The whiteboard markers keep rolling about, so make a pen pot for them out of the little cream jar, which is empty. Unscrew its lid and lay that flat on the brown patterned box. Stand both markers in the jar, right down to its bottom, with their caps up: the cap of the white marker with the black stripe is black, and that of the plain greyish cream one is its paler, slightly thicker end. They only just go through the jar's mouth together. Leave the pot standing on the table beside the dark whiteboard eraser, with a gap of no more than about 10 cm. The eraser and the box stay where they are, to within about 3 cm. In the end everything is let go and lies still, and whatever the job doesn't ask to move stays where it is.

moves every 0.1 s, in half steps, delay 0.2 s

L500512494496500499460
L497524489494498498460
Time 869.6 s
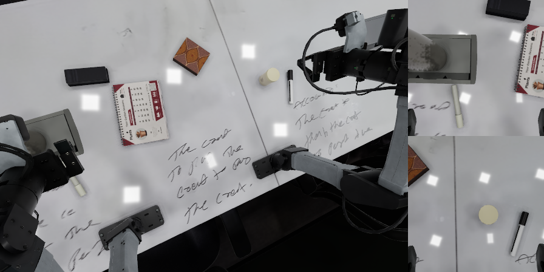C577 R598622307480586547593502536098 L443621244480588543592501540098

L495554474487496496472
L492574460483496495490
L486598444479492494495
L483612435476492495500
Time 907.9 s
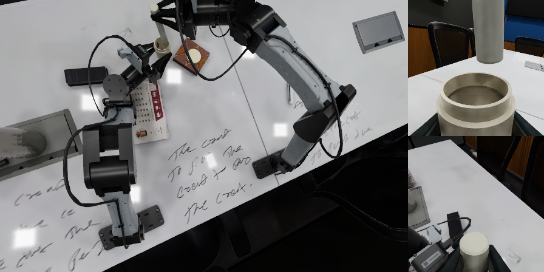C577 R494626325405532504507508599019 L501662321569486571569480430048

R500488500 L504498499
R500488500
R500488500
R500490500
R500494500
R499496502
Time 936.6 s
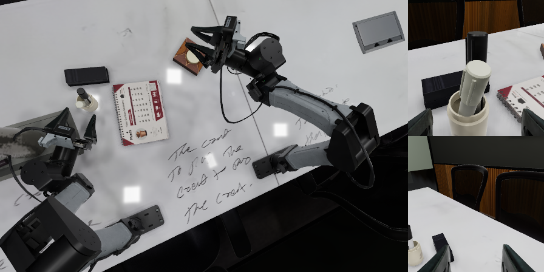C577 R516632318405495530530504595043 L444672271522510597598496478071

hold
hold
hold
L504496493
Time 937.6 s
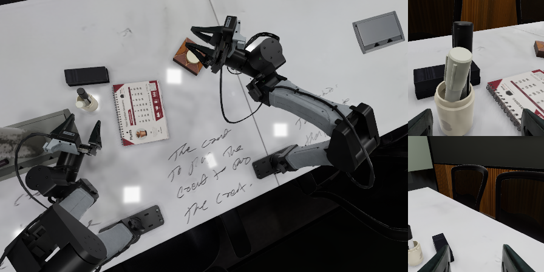C577 R516632318405495530530504595043 L449670265522511597598494479071

L580456487498518499500
L564474493497516497500
L547488494495512496500
L526498495495506496500
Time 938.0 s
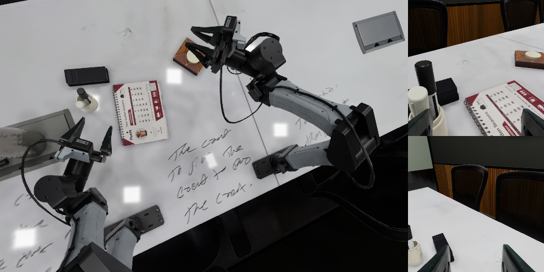C577 R516632318405495530530504595043 L460660262529509595596498471071

L518498497
L511496499
L510494501
L508492500
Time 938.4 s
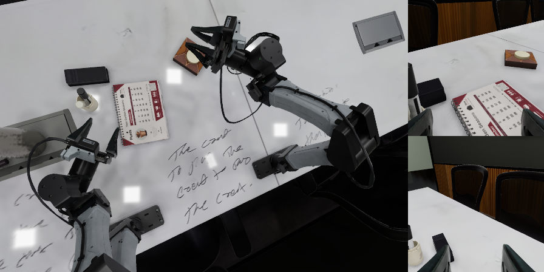C577 R516632318405495530530504595043 L462661262531511594595495469071

L508492500
L504492499
L502494501
hold
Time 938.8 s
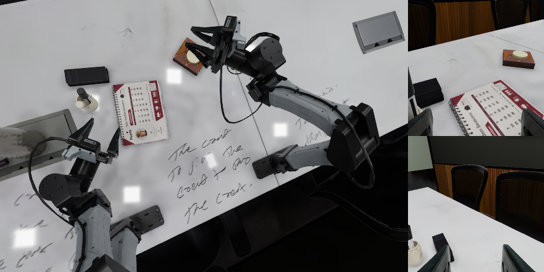C577 R516632318405495530530504595043 L463661262532511594595495468071

hold
hold
hold
hold
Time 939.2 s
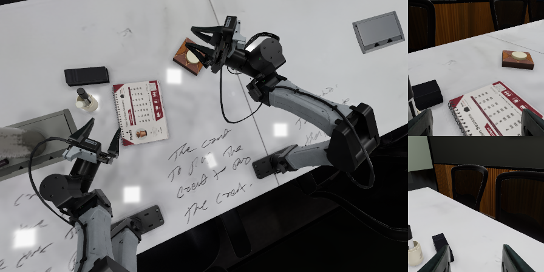C577 R516632318405495530530504595043 L463660262532511594595496468071

hold
hold
hold
hold
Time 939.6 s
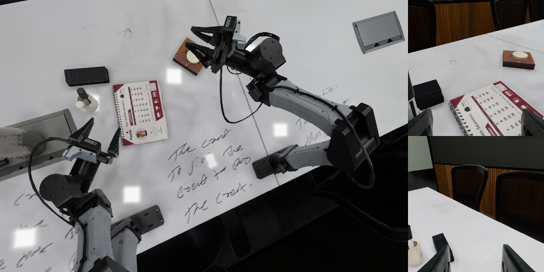C577 R516632318405495530530504595043 L463660262532511594595496468071

hold
hold
hold
hold
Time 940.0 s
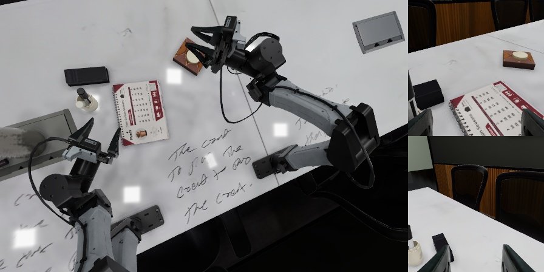C577 R516632318405495530530504595043 L463660262532511594595496468071

hold
hold
hold
hold
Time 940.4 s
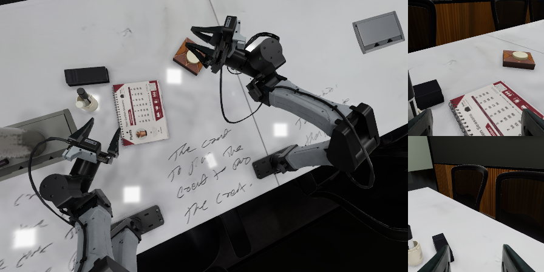C577 R516632318405495530530504595043 L463660262532511594595496468071

done
